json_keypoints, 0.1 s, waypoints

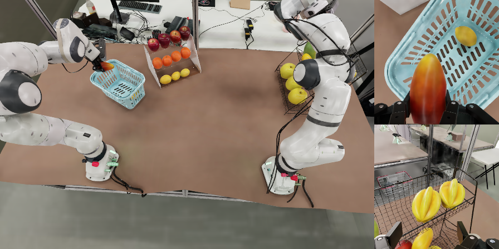R 564 -690 449, -53 -67 -52, -82 56 12, 82. L 485 567 263, 23 -6 -97, -96 -20 -22, 49. Camera -286 2 1112, 44 2 -90, 7 -100 1
{"right": {"points": [627.1, -609.1, 511.7, 605.7, -718.2, 443.5, 521.6, -661.3, 455.4]}, "left": {"points": [457.1, 573.4, 379.3, 451.9, 559.8, 255.3, 517.9, 573.6, 270.3]}}

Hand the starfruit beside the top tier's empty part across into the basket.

{"right": {"points": [636.7, -619.8, 502.6, 616.6, -732.5, 440.1, 531.5, -676.6, 450.5]}, "left": {"points": [449.3, 600.8, 382.5, 463.6, 590.9, 262.9, 491.5, 595.7, 269.3]}}
